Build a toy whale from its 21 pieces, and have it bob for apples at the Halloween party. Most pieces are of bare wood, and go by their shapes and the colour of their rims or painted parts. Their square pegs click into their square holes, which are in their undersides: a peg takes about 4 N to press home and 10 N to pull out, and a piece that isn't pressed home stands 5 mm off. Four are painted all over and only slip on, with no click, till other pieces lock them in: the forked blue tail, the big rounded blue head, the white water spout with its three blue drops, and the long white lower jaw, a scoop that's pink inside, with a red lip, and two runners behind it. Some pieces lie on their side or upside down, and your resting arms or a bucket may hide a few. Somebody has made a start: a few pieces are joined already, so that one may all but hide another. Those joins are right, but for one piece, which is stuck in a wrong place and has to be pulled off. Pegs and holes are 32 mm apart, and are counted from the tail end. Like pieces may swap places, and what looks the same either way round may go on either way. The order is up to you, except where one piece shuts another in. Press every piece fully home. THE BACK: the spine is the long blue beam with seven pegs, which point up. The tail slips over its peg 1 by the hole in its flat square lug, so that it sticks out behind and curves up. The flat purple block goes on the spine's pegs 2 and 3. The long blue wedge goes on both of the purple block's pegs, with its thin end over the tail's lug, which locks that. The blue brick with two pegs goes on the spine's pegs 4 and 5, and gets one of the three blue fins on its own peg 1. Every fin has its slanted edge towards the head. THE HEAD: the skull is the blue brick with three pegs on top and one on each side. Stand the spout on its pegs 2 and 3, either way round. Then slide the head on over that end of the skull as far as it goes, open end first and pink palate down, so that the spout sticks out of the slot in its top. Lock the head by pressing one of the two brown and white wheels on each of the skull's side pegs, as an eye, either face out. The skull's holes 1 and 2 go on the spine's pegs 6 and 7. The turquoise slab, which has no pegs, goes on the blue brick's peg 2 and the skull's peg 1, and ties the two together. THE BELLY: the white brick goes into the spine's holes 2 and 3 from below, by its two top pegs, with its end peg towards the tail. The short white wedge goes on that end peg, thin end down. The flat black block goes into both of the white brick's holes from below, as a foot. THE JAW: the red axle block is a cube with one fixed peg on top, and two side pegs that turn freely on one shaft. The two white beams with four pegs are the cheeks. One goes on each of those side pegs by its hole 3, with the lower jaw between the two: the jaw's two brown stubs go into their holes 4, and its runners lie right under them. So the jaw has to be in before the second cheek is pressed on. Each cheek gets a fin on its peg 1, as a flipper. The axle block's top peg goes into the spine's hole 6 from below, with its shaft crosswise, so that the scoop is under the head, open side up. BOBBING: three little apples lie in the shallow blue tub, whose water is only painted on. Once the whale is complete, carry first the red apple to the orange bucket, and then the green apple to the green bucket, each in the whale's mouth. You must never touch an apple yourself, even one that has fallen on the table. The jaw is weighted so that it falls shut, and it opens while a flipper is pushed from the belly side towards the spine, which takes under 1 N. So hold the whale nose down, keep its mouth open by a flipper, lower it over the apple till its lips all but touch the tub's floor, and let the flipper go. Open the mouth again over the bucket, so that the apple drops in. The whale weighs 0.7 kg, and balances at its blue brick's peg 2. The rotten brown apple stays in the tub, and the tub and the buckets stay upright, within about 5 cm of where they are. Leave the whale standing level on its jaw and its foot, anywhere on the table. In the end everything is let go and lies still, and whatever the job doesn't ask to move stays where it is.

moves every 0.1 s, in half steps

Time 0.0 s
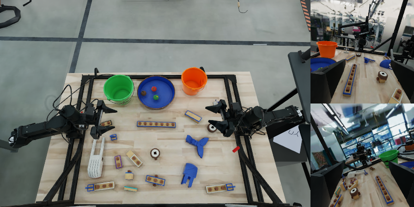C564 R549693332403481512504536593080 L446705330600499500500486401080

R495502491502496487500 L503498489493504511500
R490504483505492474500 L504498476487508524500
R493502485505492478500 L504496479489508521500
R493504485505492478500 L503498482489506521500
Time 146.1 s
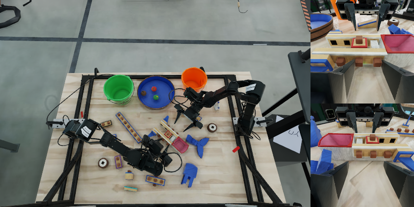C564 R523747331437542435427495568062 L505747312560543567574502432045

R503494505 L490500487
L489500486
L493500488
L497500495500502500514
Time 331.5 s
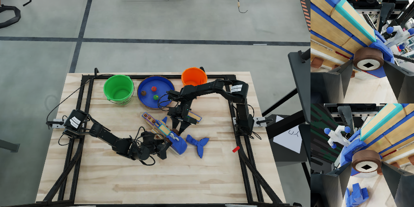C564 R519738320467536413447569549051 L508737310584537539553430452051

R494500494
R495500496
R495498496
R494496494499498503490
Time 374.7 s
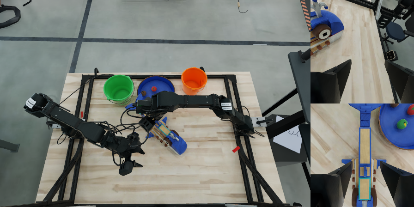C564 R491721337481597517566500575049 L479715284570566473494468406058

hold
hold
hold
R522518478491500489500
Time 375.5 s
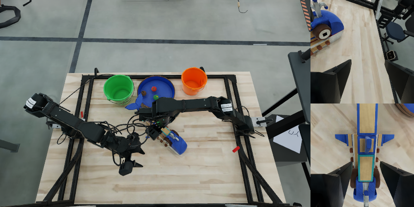C564 R502729326499600501566500575049 L479715284570566473494468406058

hold
hold
hold
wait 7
R498512501
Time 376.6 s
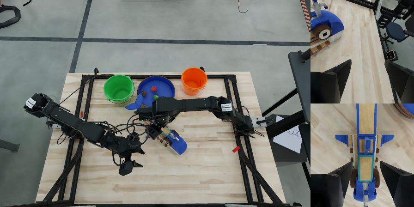C564 R502729326499600501566500575049 L479715284570566473494468406058

R497524499
R498532501
R500518500
R500516500
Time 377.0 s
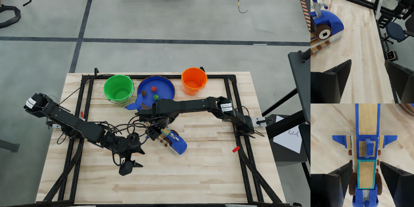C564 R502734327499600501566500575049 L479715284570566473494468406058

R498520501
R500520500
R500518500
R500518500
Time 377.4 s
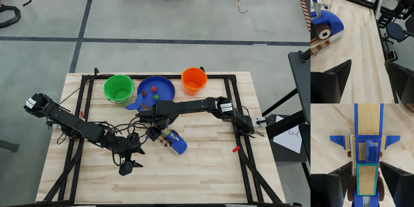C564 R502737326499600501566500575049 L479715284570566473494468406058

R498512501
R500508500
R500506500501500502467
R500504500501500502467
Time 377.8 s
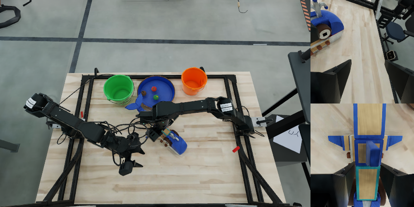C564 R502739326499600501566500575035 L479715284570566473494468406058

R500502500500502500478
R500500500500500500485
R500500500500500500485
R500500500500500500485
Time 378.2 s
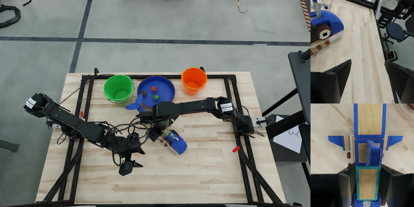C564 R502739326499600501567500575031 L479715284570566473494468406058

R519474500
R536450502
R524458502
R509480499
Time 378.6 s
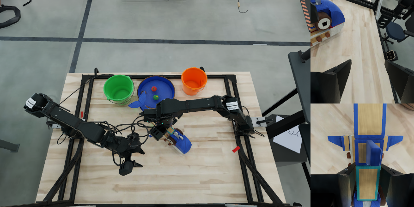C564 R507733326500600501567500575031 L479715284570566473494468406058

R497496499
hold
R498496501
hold
R500496500
hold
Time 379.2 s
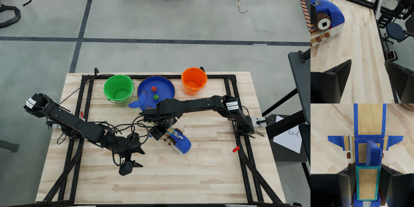C564 R507733326499600501567500574031 L479715284570566473494468406058

hold
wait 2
R497498502499500503490
R491496508500500507490
R481492519499498514490
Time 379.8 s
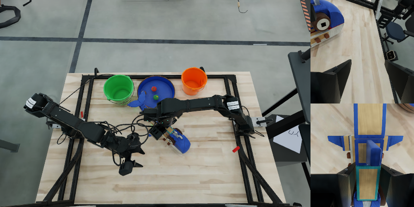C564 R505732328496600501567502574031 L479715284570566473494468406058

R471490529498498520490
R465486535497496525490
R459478544498496532490
R455472553501494537490
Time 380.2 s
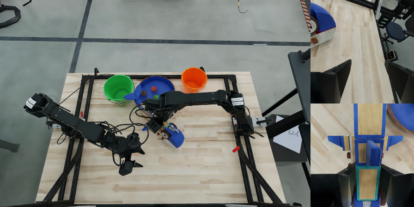C564 R498729335478597499563516576031 L479715284570566473494468406058

R452462564504494542490
R453454573506494545490
R455444581510494548490
R461436586515494549490
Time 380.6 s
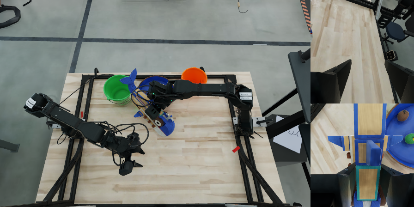C564 R488720350449586502553530580031 L479715284570566473494468406058

R470426590521494550490
R480418591525494550490
R490410592530494550490
R501408591532496549490
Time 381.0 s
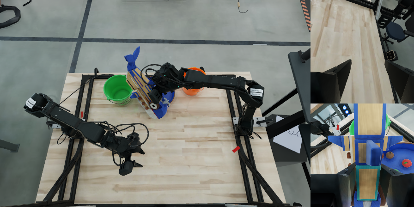C564 R484705369423563512539531587031 L479715284570566473494468406058

R512404586535498547490
R522404580539500542490
R529408571539502537490
R535412563539502535490
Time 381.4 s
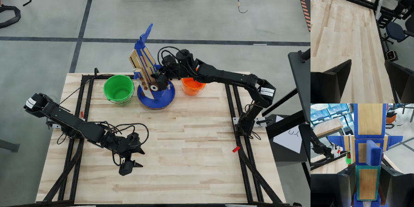C564 R488687385410535524532518593031 L479715284570566473494468406058

R539416553537504531490
R540424544534504526490
R537436534530504522490
R532448525525504518490
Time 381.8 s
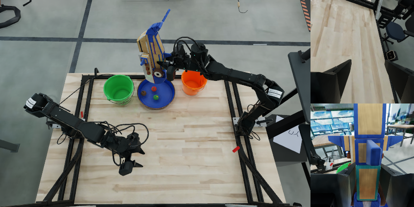C564 R495673394406514531532503595031 L479715284570566473494468406058

R524460516520504514490
R514474508512502509490
R505484501507500503490
R500494500
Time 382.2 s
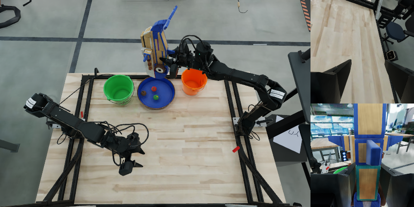C564 R497669395406508533533498594031 L479715284570566473494468406058

R500492500
R500490500
R501492502
R500492500
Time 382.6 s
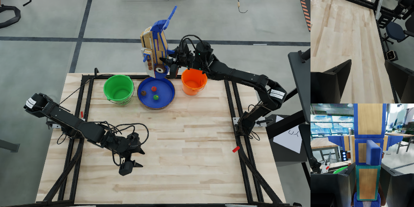C564 R497669395406508533533497594031 L479715284570566473494468406058

R500494500
R500496500
hold
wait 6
R499506503
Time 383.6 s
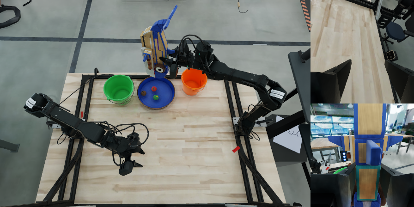C564 R497668395406507533533497594031 L479715284570566473494468406058

R494534506
R489568509
R486598508
R491612505
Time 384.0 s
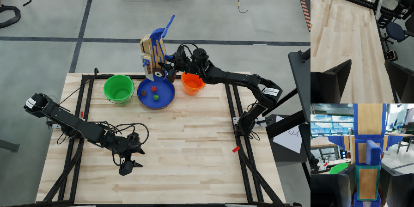C564 R496682397406507533533497594031 L479715284570566473494468406058

R501608502
R507598496
R508576493
R506548494
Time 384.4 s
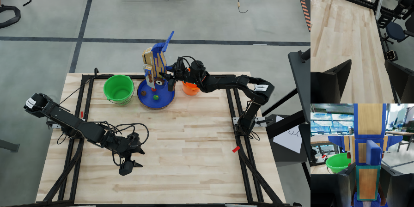C564 R497699396406507533533497594031 L479715284570566473494468406058

R503520498
R502506499
hold
hold
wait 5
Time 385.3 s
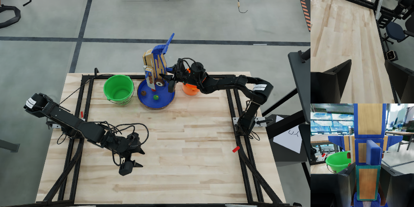C564 R497701396406507533533497594031 L479715284570566473494468406058

L500496500500500500460
L501492502500500500460
L501492502500500500460
L501496502500500500474
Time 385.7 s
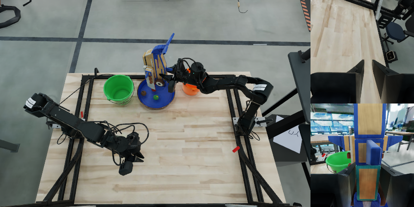C564 R497701395406507533533497594031 L479714285570567473494468406006

L500498500500500500487
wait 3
L503498505
L510498520497496499500
L519490540496492500500
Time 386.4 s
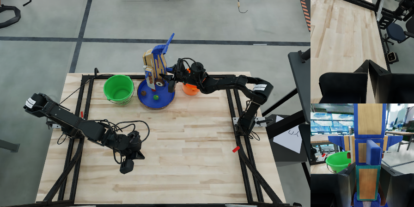C564 R497701395406507533533497594031 L481714287570566474496467406000

L525486557492490502500
L530480577488488500500
L531478594488484500500
L529474611487482498500
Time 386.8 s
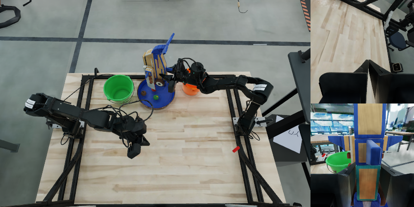C564 R497701395406507533533497594031 L486710304572565476506460409000

L525466623486480497500
L515466633486478497500
L505464640485478495500
L496458645486478492500
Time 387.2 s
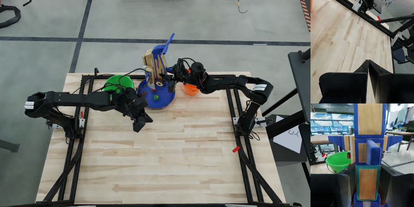C564 R497701395406507533533497594031 L489703331578560481519450415000

L484456645487478489500
L472456643488476488500
L462458635489478490500
L453458624491480489500
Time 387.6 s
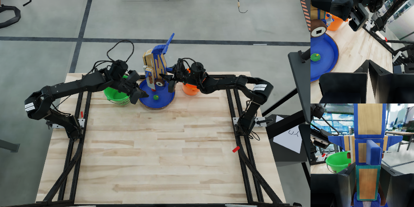C564 R497701395406507533533497594031 L483695359584553490528441424000

L449460610493482488500
L448466596496482489500
L451468581497484490500
L457474564498488492500
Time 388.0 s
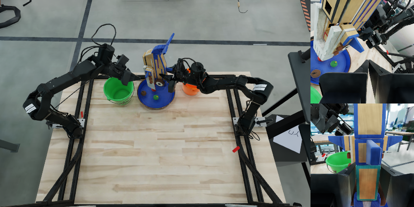C564 R497701395406507533533497594031 L473688377589546499532436430000

L466480544497492495500
L481488523
L493494509
hold
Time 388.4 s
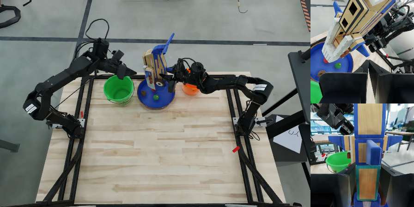C564 R497701395406507533533497594031 L469686382590544501532435432000

hold
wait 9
L512518509
L536550525
L542562526
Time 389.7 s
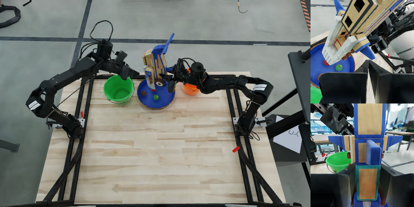C564 R497701395406507533533497594031 L473691384590544500532435431000

L523536514
L505510504
hold
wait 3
L511494498
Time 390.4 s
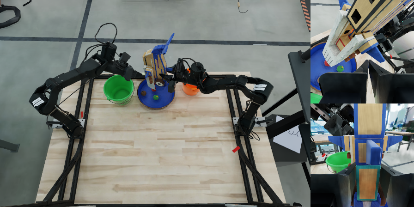C564 R497701395406507533533497594031 L475694385590544500532435431000

R500500500 L520490495
R500500500499498503490 L528488492
R500502500 L519492496
L519496493
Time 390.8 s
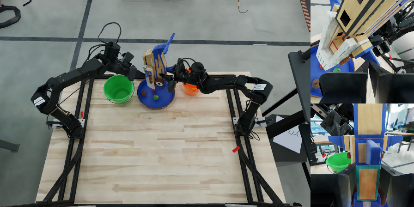C564 R497701396406506532532497595031 L479693384590544500532435431000

R500504500 L525500492
R501504502 L529498490
L519498493
R500504500 L517504494
